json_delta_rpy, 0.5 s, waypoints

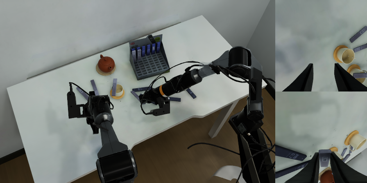R 292 51 69, 39 50 -78, -5 85 52, 17. L 276 304 167, 37 12 -92, 90 -31 32, 31. Camera -250 365 1123, 48 -25 -84, -46 -89 0

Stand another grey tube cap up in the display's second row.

{"right": {"position": {"x": 28.3, "y": -8.1, "z": 35.3}, "rotation": {"roll": 17.2, "pitch": 10.5, "yaw": -14.4}, "grip": 0.03}, "left": {"position": {"x": -0.4, "y": 0.1, "z": -0.5}, "rotation": {"roll": 0.2, "pitch": -0.2, "yaw": -0.3}}}
